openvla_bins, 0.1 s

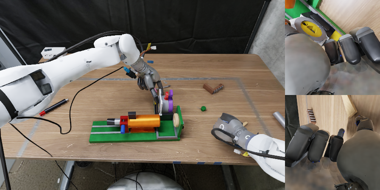R 356 152 662, 67 13 73, 51 64 -58, 35, tips -59 -143 228, -56 -188 228, -27 -140 130, -8 -146 121, 9 -152 116. L 58 22 711, 4 99 10, 24 -11 96, 94, tips -74 120 217, -78 232 214, -28 152 127, -8 158 118, 9 162 111. Camera 642, -2 -67 -74

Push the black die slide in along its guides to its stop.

128 128 128 128 128 128 93 128 128 128 128 128 128 128 128 128 128 128 128 128 128 128 128 130 127 128 128 128 255 128 128 128 128 128 128 128 128 128 128 128 128 128 128 128
